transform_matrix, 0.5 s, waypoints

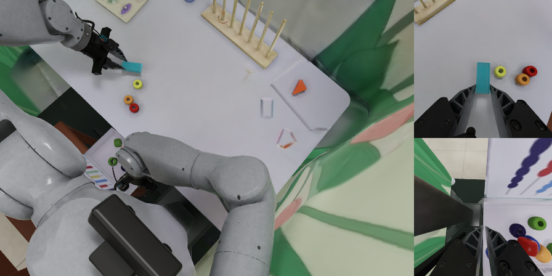R 23 165 -43, -34 -1 -94, -3 100 -1, 3. L 254 447 52, 29 -41 -87, -81 -59 1, 26. Camera 157 -17 958, 13 12 -98, 70 -71 0
right matrix: -0.940 -0.025 -0.340 0.023 -0.022 1.000 -0.014 0.165 0.340 -0.005 -0.940 -0.043; gripper: 0.003
left matrix: 0.517 -0.805 0.291 0.254 -0.695 -0.593 -0.407 0.447 0.500 0.009 -0.866 0.052; gripper: 0.026

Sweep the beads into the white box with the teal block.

right matrix: -0.941 -0.029 -0.336 0.023 -0.025 1.000 -0.015 0.165 0.337 -0.005 -0.942 -0.043; gripper: 0.000
left matrix: 0.519 -0.804 0.291 0.235 -0.693 -0.595 -0.407 0.428 0.501 0.009 -0.866 0.022; gripper: 0.019
